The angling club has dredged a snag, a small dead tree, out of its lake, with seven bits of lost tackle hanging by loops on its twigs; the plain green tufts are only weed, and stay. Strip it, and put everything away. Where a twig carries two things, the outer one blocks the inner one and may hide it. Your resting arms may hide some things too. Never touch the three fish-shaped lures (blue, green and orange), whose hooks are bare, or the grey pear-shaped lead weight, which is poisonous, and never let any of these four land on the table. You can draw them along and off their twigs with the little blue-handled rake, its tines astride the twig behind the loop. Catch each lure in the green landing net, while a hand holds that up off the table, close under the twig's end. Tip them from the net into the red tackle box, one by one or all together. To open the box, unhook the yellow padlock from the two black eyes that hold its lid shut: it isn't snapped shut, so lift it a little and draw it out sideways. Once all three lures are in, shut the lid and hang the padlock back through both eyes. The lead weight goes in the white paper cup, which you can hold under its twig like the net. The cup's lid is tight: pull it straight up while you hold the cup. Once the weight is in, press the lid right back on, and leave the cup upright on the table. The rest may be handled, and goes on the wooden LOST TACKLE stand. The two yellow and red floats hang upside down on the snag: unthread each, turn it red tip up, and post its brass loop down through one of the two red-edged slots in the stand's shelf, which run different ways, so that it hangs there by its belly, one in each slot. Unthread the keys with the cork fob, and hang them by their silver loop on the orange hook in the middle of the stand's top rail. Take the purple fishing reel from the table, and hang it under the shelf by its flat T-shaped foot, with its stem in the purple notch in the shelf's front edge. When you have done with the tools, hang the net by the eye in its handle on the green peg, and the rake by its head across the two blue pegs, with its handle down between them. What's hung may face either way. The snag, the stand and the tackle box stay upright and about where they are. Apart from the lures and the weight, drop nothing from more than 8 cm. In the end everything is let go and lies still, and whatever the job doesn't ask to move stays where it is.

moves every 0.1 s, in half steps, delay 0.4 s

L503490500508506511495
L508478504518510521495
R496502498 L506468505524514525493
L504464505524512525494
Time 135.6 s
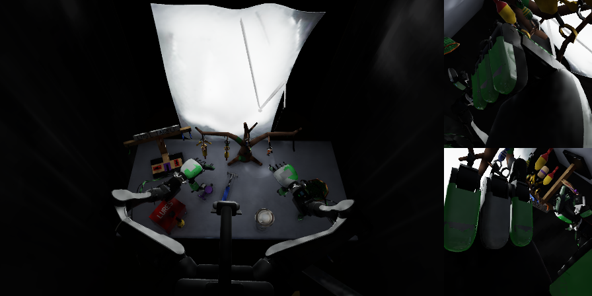C556 R564779391439577520532546417095 L478789399575565490548456576096

L497470502523510528491
L496472501522510529494
L493476500522510529492
L488476501522510529494
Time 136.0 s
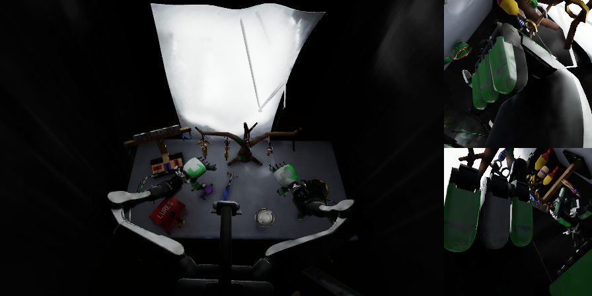C556 R564779391439577520532546417095 L480787399564577493560456566092

L486480501520508530492
L483480500520506530494
L482482499520504530492
L479484498521504532494
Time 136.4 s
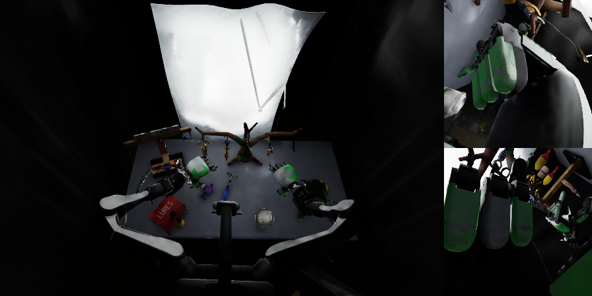C556 R564779391439577520532546417095 L479783398546589501574461554083

L478488497520504533492
L476488498520502533494
L474490499518500531491
L473490498517498532494
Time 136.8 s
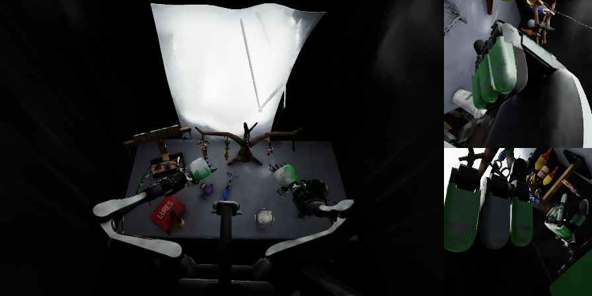C556 R564779391439577520532546417095 L475780398526596512584472545075

L472490499518496534492
L470488500520496533494
L472490499518494531492
L473490498518490531494
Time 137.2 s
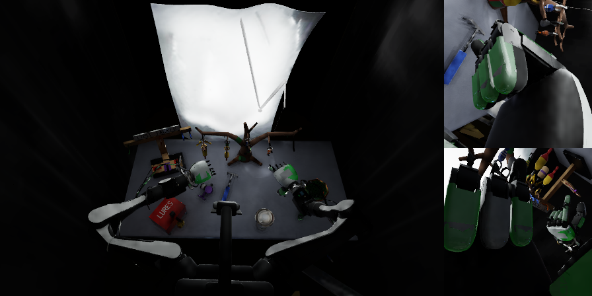C556 R564779391439577520532546417095 L470779398503597524590487541066

L478488501520488530492
L483486508524490529494
L497490512529490526492
L506498515530490523494
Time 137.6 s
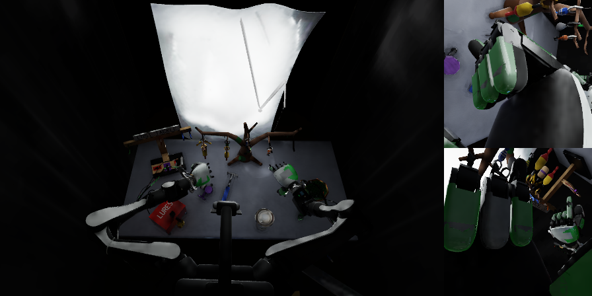C556 R564779391439577520532546417095 L464778398480591536590503543058

L528508527534494519492
L545524534534496512494
L558538541533500510495
L560546547533500510500
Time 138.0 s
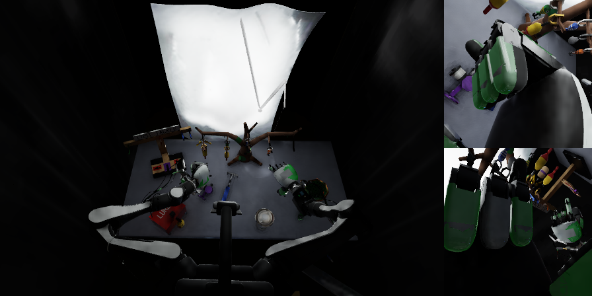C556 R564779391439577520532546417095 L459775400459578548584511553049

L548538531521502504500
L546538528520500507500
L545534536527498512500
L544534539532496516500
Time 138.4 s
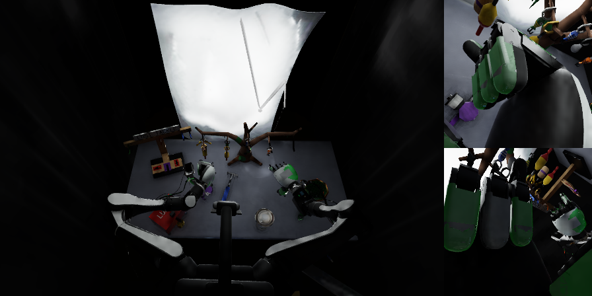C556 R564779391439577520532546417095 L465778407450560563581505559042

L548532534530498517500
L546524528529496518500
L541516524528494521500
L528512514516496511500
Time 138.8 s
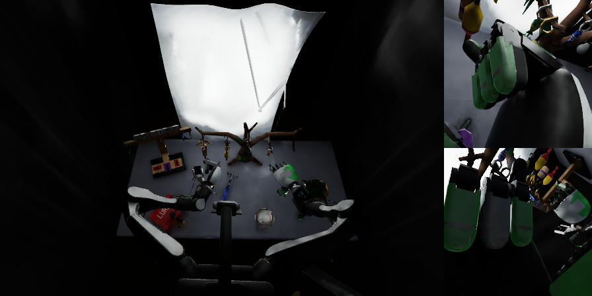C556 R564779391439577520532546417095 L472782414445542572580501560042

L526506511513496510500
L520496513518494514500
L518496514517494512500
L516492518519492516500
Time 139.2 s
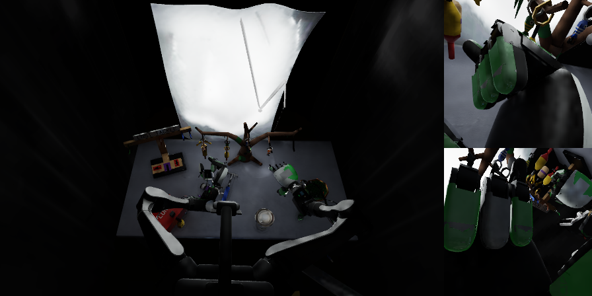C556 R564779391439577520532546417095 L478785420439519577578499563042

L514484522523490520500
L509490516514492512500
L506500508
L505502504
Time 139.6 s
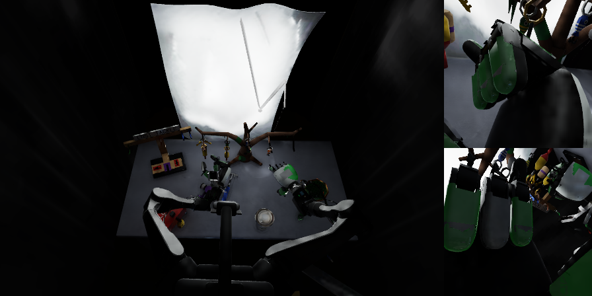C556 R564779391439577520532546417095 L481784422435504576576499565042

L504502502
hold
hold
hold
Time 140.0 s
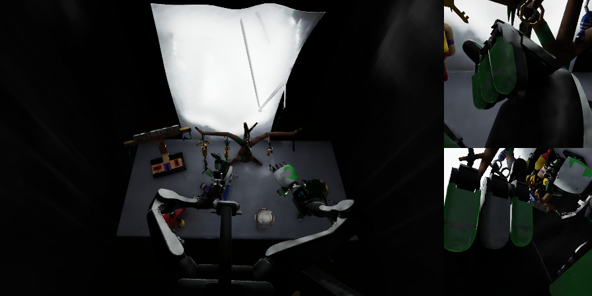C556 R564779391439577520532546417095 L481782424432492573573500569042

L491500512
L483498520500498500500
L480498523
L480496520
L483496518
L486496515
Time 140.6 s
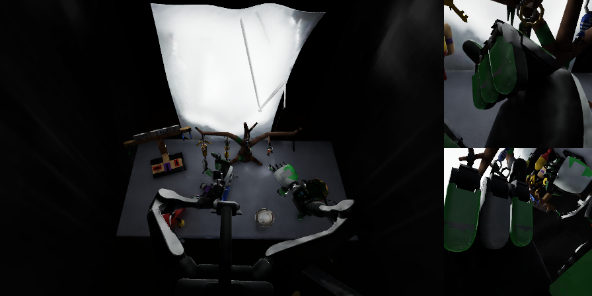C556 R564779391439577520532546417095 L481782425432493573573499568042

L485496514
L485496514501500502500
L485496514
L488498511
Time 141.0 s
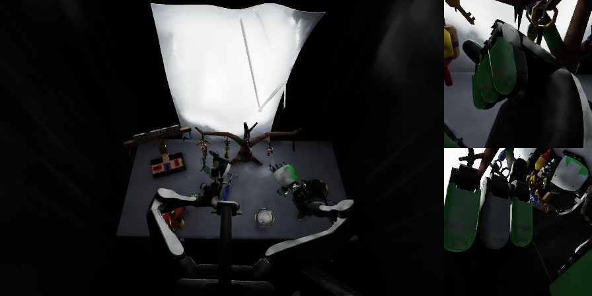C556 R564779391439577520532546417095 L479782428431493572572499569042

L492500506
L497500502
hold
hold
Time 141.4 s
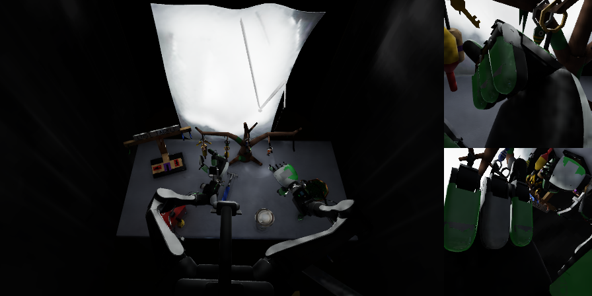C556 R564779391439577520532546417095 L476782430431492572572499569042

L498500501500500500461
L498500501500500500461
L498500501500500500475
L498500501500500500482
L498500501500500500482
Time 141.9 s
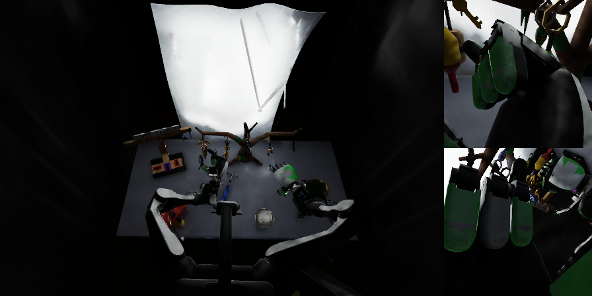C556 R564779391439577520532546417095 L476782431431492572572499569035

L498500501500498500482
hold
hold
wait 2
L501492494
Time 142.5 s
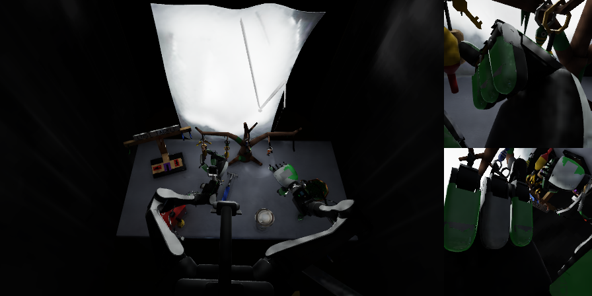C556 R564779391439577520532546417095 L476782431431492572572499569023

L503484488
L507480472
L507478462
L506480458
L503480458
L504482455
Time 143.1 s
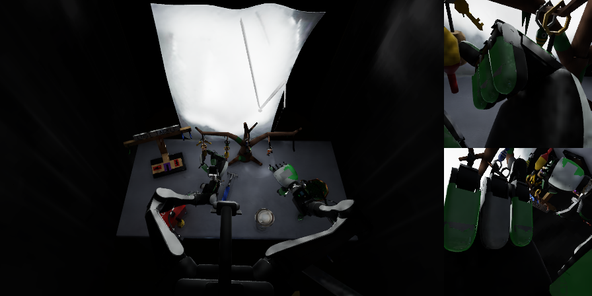C556 R564779391439577520532546417095 L476780430430492571572500570023

L504484449
L480486463498500484490
L453486478497500470490
L430482493501496464490
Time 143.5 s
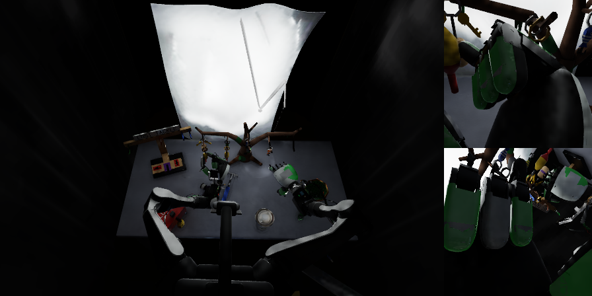C556 R564779391439577520532546417095 L478776422431491571572499570023

L419482499502494466490
L420482500503494468490
L424482499505496466490
L427482500505496464490
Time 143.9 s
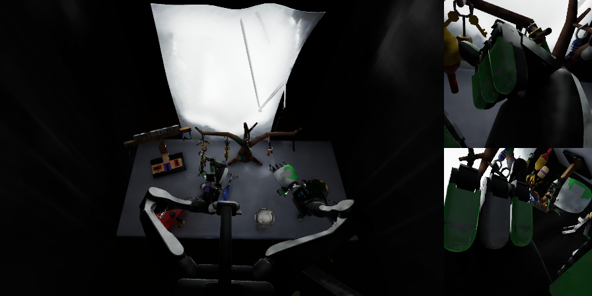C556 R564779391439577520532546417095 L474775416431504572571491569023

L424482499505496466490
L426482498505496466490
L428484497505496466490
L430482497506496465490
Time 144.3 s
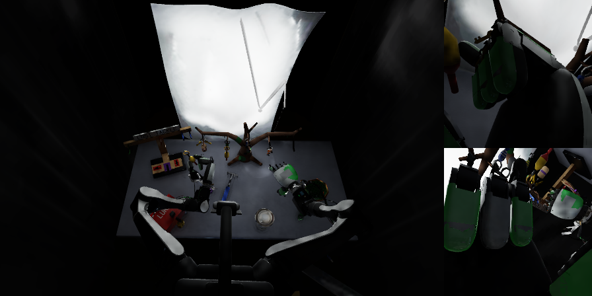C556 R564779391439577520532546417095 L459773416432522570564472571023

L432484496508498467490
L435484497508498467490
L436484495506496468490
L442484496505496466490
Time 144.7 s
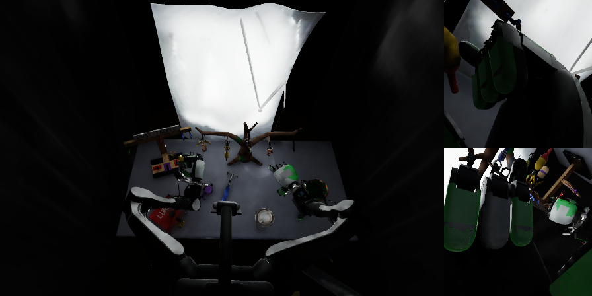C556 R564779391439577520532546417095 L447772416439539569553455572023

L449486496506498468490
L462488496504498482490
L468488497504498485490
L475494496504500479490
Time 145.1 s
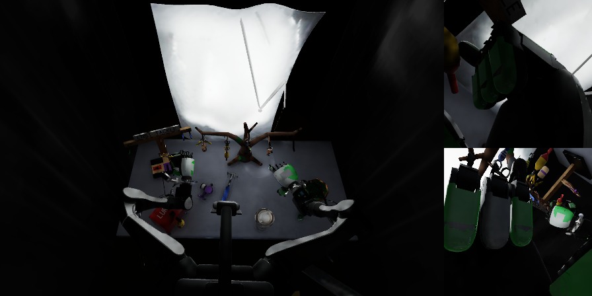C556 R564779391439577520532546417095 L437771416451551571539440570023

L475492496503498480490
L479492496502498489490
L483494498502500489490
L484496499504500485490
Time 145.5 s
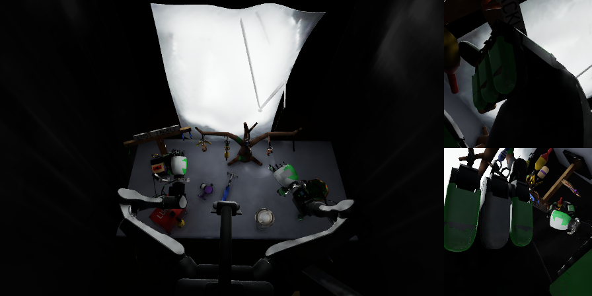C556 R564779391439577520532546417095 L430770416460557572528433569023

L480496497502498483490
L480494497502498483490
L486494498503500490490
L490494497
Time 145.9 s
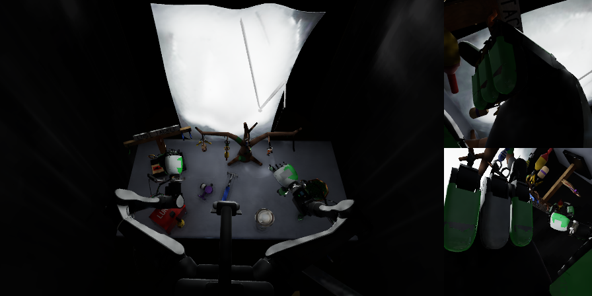C556 R564779391439577520532546417095 L427769416467561572520429568023

L498498497
hold
hold
L492498499501500484490
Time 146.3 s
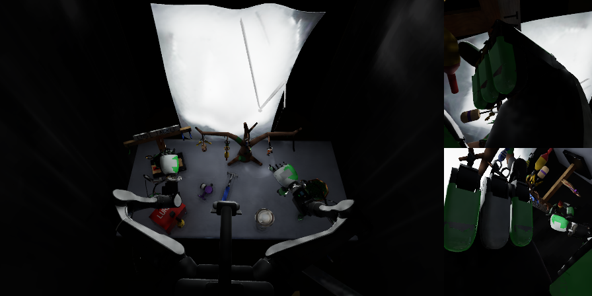C556 R564779391439577520532546417095 L424769416472562573512427567023

L480498497503500468490
L469494496504496465490
L468492497505494466490
L472492499505496466490
L476494498506496465490
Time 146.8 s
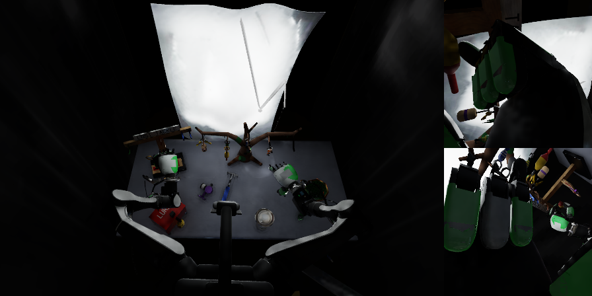C556 R564779391439577520532546417095 L424769416479564574507426567023

L478494497505494466490
L479496496505494466490
L483496498505496464490
L483496498505494464490
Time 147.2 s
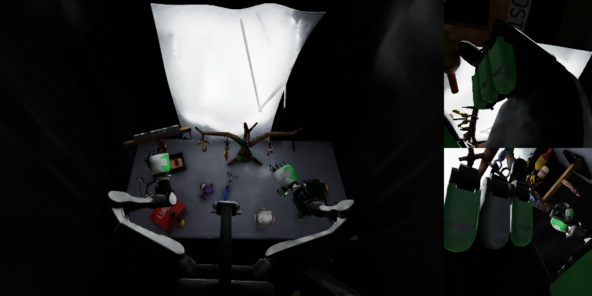C556 R564779391439577520532546417095 L419769415495566575486425565023

L483498498505494466490
L487496500506494465490
L490498500506494465490
L490498500506494465490
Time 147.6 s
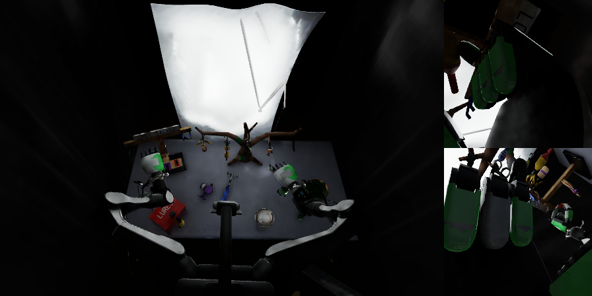C556 R564779391439577520532546417095 L416769415509562578464429561023

L492498499506494465490
L492498499506492465490
L492498499508492464490
L494498499508492464490
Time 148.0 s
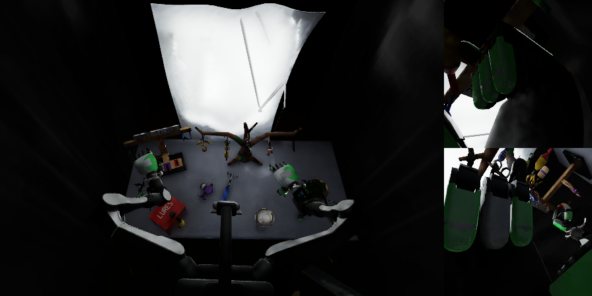C556 R564779391439577520532546417095 L414769415521555581445438556023

L494498499506492465490
L496498501508492464490
L496498501508492464490
L494500499508492464490
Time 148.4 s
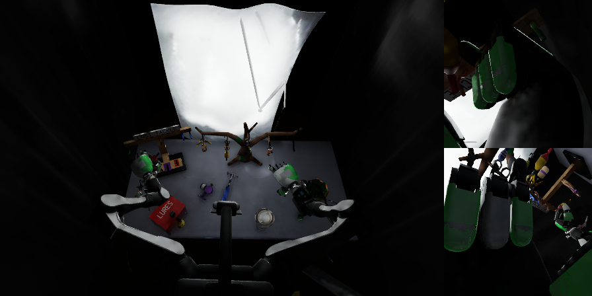C556 R564779391439577520532546417095 L413769415530543585428452550023

L494500499508490464490
L494500499508490467490
L497500500509490466490
L497502500509490466490
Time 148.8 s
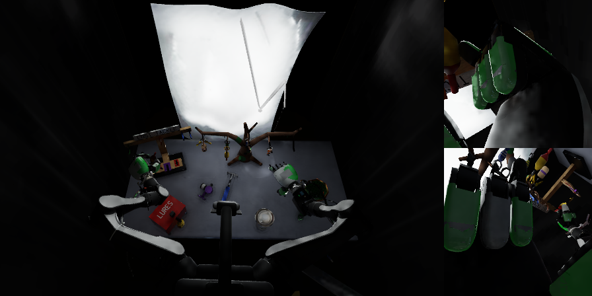C556 R564779391439577520532546417095 L412769415535530589415469544023

L497508500509490466490
L497512500509488466490
L500512500504494479490
L503510500500500493490
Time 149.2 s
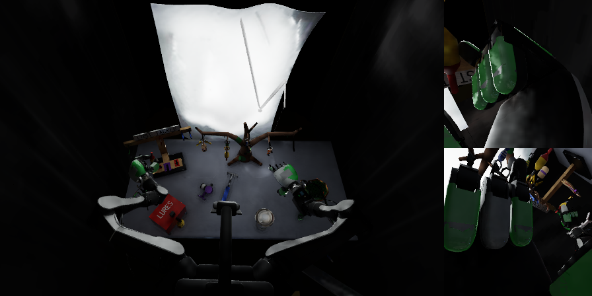C556 R564779391439577520532546417095 L411769415534515593407489536023

L503502500
hold
hold
L503504500500504503490
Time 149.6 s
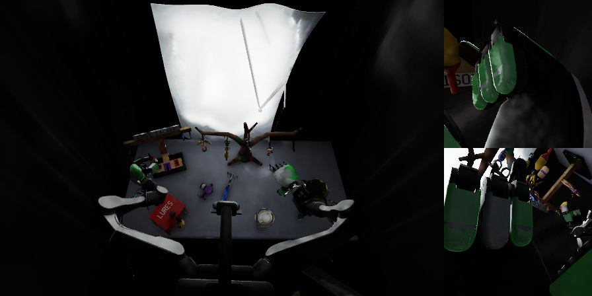C556 R564779391439577520532546417095 L411770415530505595405505530023

L503508500501506504490
L502512499
L502516499
L503516500
L504516502
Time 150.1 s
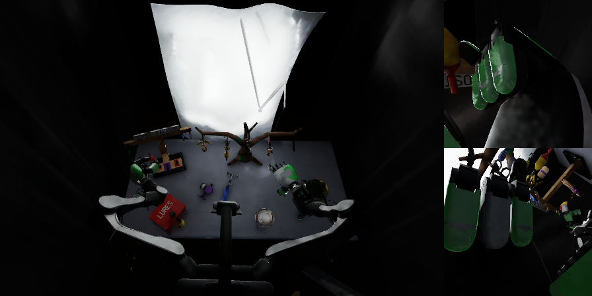C556 R564779391439577520532546417095 L411771415532505595405505531023

L501516502
L503514500
L503514500
L501514502
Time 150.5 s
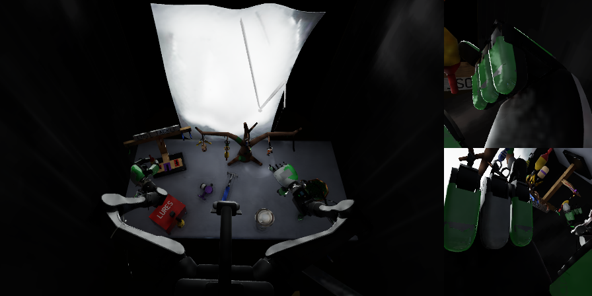C556 R564779391439577520532546417095 L411773415533505594406504533023

L501514502
L500516500
L500500500
L500500500500500500490
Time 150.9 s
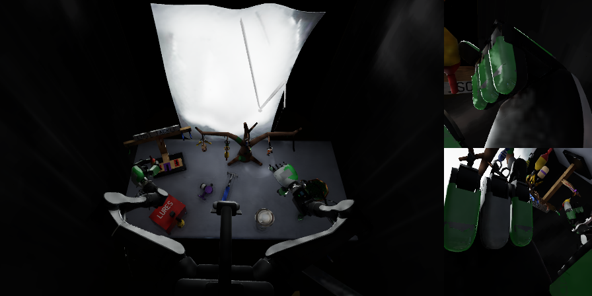C556 R564779391439577520532546417095 L411775415533505594406504533023

hold
hold
hold
hold
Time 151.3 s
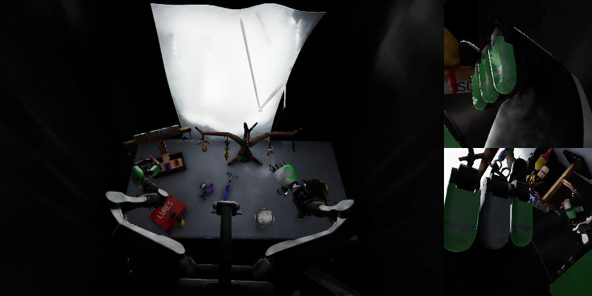C556 R564779391439577520532546417095 L411776415533504594406503533023

L502502499
L504502499500500497490
L504508499
L503514500
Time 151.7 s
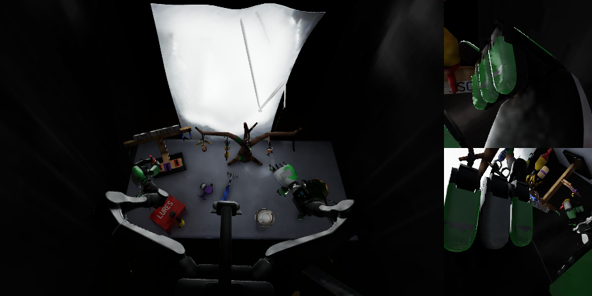C556 R564779391439577520532546417095 L411776415533503594406503533023

L503514500
L503514500
L503514500
L501510502
L501510502
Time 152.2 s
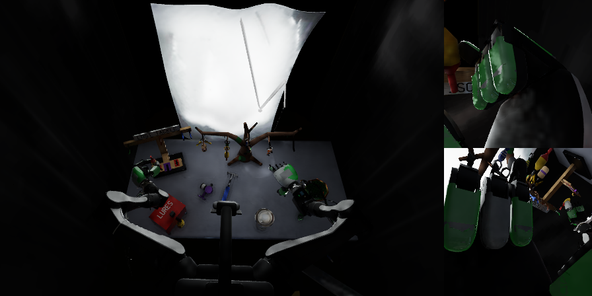C556 R564779391439577520532546417095 L412777415533503594406504533023

L501512502
L501516502
L503512500
L503512500
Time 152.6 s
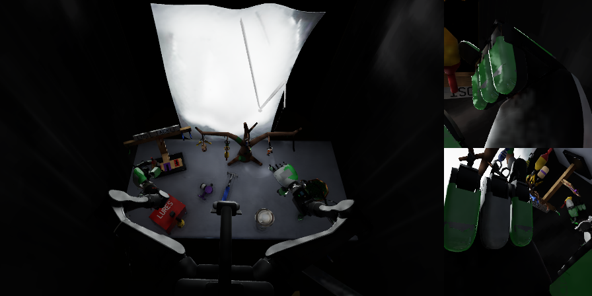C556 R564779391439577520532546417095 L412779415533503594406505533023

L501512502
L501514502
L501510502
L500512500
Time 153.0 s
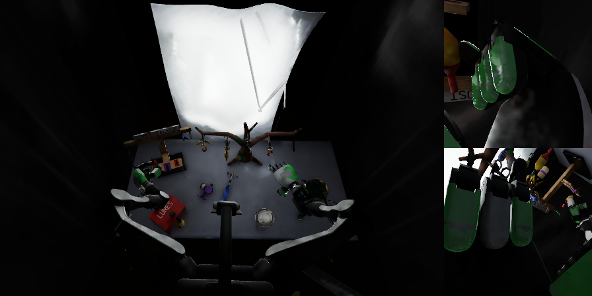C556 R564779391439577520532546417095 L412782415533503594406505533023

L500512500
L501516502
L503512500
L501506502
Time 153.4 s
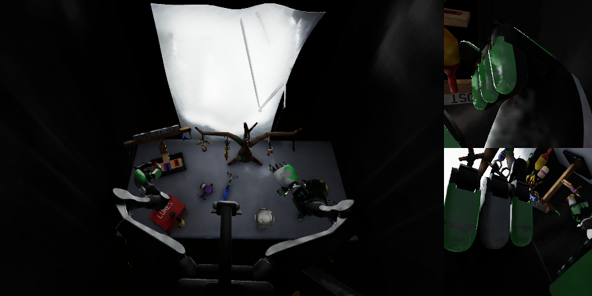C556 R564779391439577520532546417095 L412784415533503594406505533023

hold
hold
hold
hold
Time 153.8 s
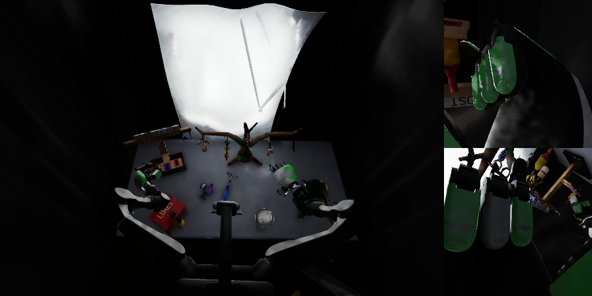C556 R564779391439577520532546417095 L412786415533503594406505533023

L503498500500502500522
L503498500500502500522
L500500500500500500518
L500500500500500500510
L500500500500500500507
L500500500500500500506
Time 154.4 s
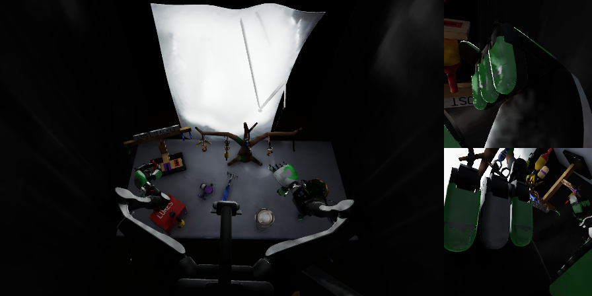C556 R564779391439577520532546417095 L412786415533503594406504533025

L500500500500500500505
L500500500500500500505
L500500500500500500505
L500500500500500500505
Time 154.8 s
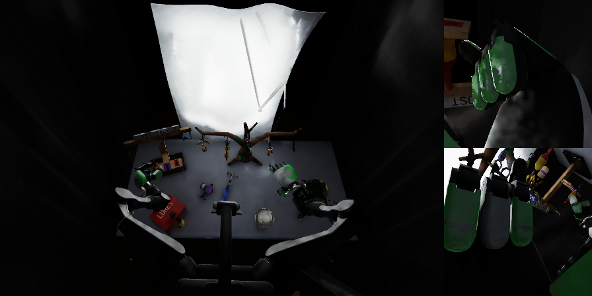C556 R564779391439577520532546417095 L412786415534503594406504533033

L500500500500500500505
L500500500500500500505
L498482494500500500509
L497464490500500500508
L489446478500498500507
L484438469502498499506
L487450480496504515506
L492464493492510529505
L501474504491512534505
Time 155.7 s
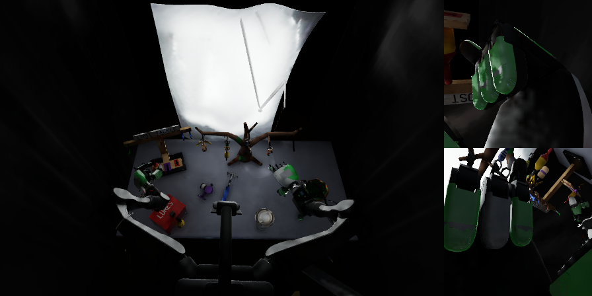C556 R564779391439577520532546417095 L412783414534504594406504534036

L503480508491512534505
L504484509492510533505
L503486508491510534500
L505486506492510536500
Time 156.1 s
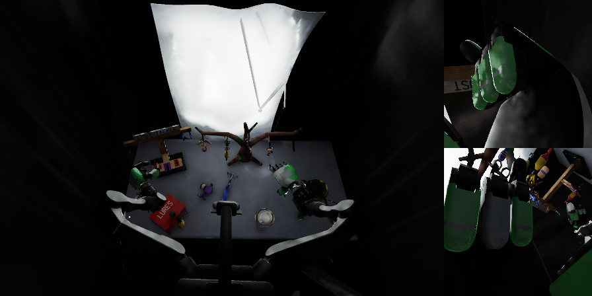C556 R564779391439577520532546417095 L410776411537513592408494538038

L505486506494510535500
L504486505494510535500
L505488504494508535500
L505488504495508536500
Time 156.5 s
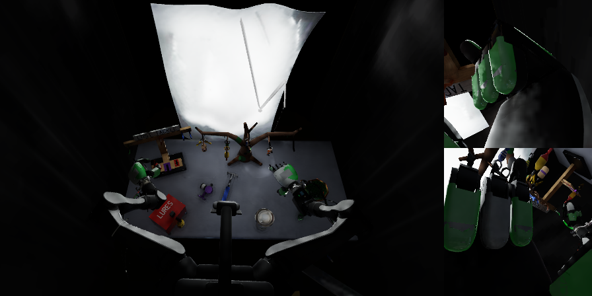C556 R564779391439577520532546417095 L411775412538530587415475546038

L510488503495508536500
L512490503494510535505
L515492504495510534505
L517492502495510536505
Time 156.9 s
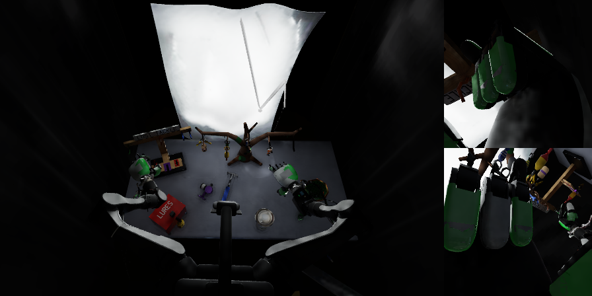C556 R564779391439577520532546417095 L412773413533545583427457553038

L518494501495508536500
L523494500496510535500
L526496501496510535500
L528496501496510535500
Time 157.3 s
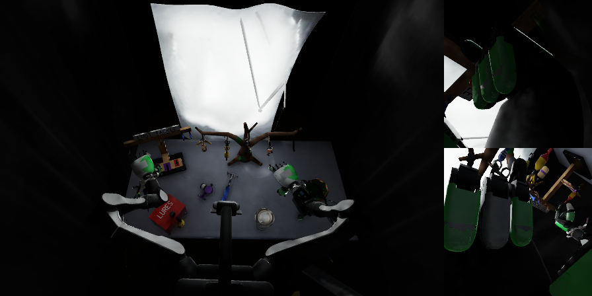C556 R564779391439577520532546417095 L413771413524557579444442559039

L531496502498510534500
L536498501498512534500
L537502500496512535500
L542506499496512535505
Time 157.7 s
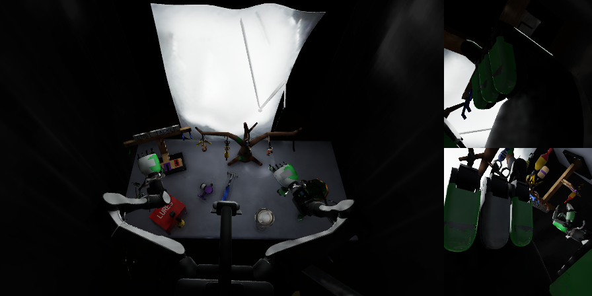C556 R564779391439577520532546417095 L415769413511565575465432564039

L547508500498512534505
L552512499498514534505
L553514500496514535500
L556518501496514535500
